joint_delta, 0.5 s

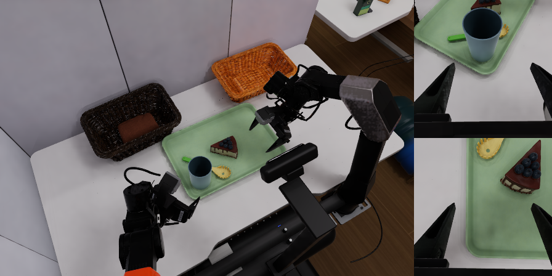R joints 21 103 -79 51 35 -65, 257 -130 123, 0 67 -75, 100 -1 -1, 91. L joints -15 67 -34 5 -36 26, 204 173 147, 42 -75 -51, -87 -49 0, 92. Camera -119 271 970, 46 -25 -85, -48 -88 0

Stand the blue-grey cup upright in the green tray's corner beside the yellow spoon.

R500500500500500500501 L520482494524486515501
